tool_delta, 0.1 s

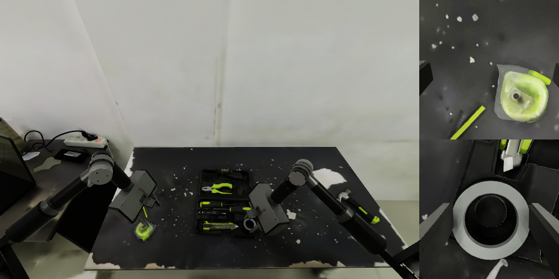R 161 714 285, -33 94 -8, -24 -1 97, 45. L -209 667 302, 30 95 -10, -31 0 -95, 77. Base. Camera 774, 1 69 73, 100 -1 0

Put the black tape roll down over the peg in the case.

R500500500500500500486 L475533500498505504505 B500500500
